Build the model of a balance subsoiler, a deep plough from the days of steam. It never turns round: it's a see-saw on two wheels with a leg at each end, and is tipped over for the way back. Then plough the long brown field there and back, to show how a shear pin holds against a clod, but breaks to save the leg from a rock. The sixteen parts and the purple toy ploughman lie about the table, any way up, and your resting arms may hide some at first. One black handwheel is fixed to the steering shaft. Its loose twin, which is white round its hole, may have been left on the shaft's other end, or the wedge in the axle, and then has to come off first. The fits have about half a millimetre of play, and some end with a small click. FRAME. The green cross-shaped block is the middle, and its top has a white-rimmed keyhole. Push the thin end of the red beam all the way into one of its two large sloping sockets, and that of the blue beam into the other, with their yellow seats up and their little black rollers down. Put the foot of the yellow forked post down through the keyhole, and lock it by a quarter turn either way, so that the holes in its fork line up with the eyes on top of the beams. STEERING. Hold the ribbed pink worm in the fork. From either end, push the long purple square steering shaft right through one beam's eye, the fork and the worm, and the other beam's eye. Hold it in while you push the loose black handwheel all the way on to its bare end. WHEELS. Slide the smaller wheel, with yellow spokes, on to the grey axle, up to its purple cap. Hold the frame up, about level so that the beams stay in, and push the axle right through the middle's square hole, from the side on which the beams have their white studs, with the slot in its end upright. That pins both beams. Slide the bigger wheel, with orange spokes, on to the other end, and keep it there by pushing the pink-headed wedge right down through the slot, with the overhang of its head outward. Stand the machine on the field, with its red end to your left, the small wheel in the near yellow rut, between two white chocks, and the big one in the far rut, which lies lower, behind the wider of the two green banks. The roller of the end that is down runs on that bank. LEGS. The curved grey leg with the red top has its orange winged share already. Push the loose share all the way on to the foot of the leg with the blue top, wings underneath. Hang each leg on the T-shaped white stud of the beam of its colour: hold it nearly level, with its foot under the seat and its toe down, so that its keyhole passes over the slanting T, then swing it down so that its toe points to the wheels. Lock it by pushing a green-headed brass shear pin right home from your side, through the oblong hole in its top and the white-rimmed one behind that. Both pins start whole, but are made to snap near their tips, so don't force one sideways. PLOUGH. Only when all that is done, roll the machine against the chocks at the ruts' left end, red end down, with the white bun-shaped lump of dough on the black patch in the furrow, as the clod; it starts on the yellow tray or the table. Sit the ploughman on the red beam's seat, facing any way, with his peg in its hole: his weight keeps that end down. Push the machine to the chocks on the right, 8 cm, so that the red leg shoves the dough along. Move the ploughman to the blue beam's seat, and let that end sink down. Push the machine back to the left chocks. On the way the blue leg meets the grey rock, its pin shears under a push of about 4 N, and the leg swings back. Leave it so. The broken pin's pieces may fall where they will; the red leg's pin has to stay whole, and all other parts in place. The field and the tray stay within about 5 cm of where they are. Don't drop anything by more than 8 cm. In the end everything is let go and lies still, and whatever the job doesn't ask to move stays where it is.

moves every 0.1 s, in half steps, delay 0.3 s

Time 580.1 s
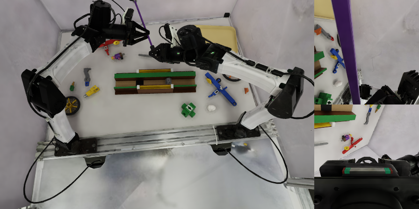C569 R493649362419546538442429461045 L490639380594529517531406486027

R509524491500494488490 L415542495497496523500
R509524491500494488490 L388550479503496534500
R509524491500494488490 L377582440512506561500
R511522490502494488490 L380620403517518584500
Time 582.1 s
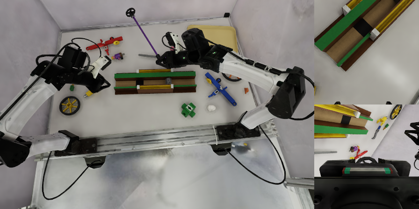C569 R502665360421557521441438448045 L442671341546584527567487427044

R559628411503396479490 L499564504526592454513
R559614413502404482490 L497562494522584455507
R546578425500422488490 L513552488519566459507
R533554433499438492490 L528544486513552464500
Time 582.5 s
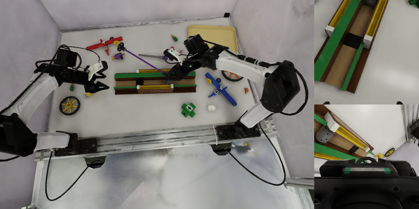C569 R512688351430570484466448422045 L440682347573567513524492403064

R519526449496458497490 L533540477502534473500
R511508462494474499490 L531536478496520482500
R504498471492486501490 L519532479488510489500
R501496474490492501490 L507532477483504494500
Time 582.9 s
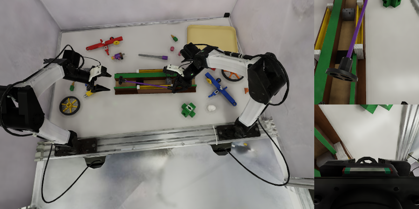C569 R518699345443575467487452413045 L442687348583555501499504400070

R499496474488494500490 L495538474477500497500
R501496474488496500490 L492540471474500499500
R499496476488496500490 L490540467472500500500
R497498480490498499490 L490540467470500500500
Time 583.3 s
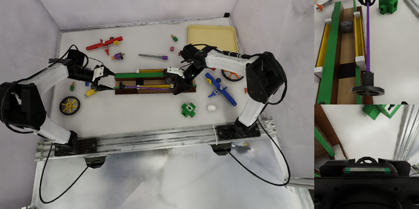C569 R519700344445576465493454411045 L447686350586551500492513401070

R496498488492498501490 L490538469472500500500
R497500494 L492530473476500501500
L493514481484500500500
L494500489492500501500
